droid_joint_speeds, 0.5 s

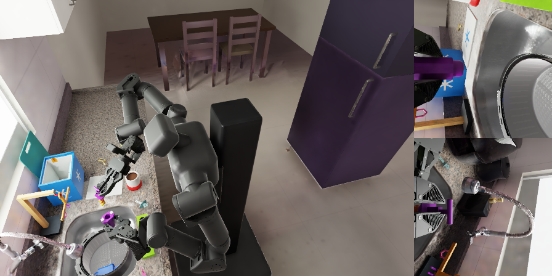R joints 66 -114 -61 -156 -101 4 -50, 375 -10 281, 70 57 -42, 64 -77 1, 14. L joints 12 15 -9 -149 167 -58 55, 370 46 126, 50 -73 -45, 82 57 0, 33. Camera 96 690 1164, -19 -70 -69, -96 26 0

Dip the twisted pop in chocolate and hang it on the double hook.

[-0.03, 0.39, 0.09, -0.08, 0.18, 0.22, 0.32, 1.00, 0.00, 0.00, 0.00, 0.00, 0.00, 0.00, 0.00, 1.00]
